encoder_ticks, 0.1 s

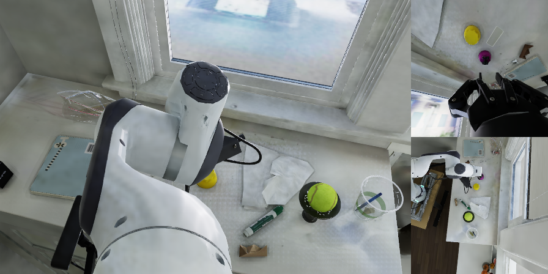R joints 35 -12 -9 -132 16 143 -41, 511 271 134, 25 35 -90, -82 57 -1, 45. Camera 124 8 761, 54 25 -80, 44 -90 1
2442,1915,1941,550,2227,3680,1587,45

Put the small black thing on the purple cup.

2442,1920,1941,558,2223,3675,1593,44
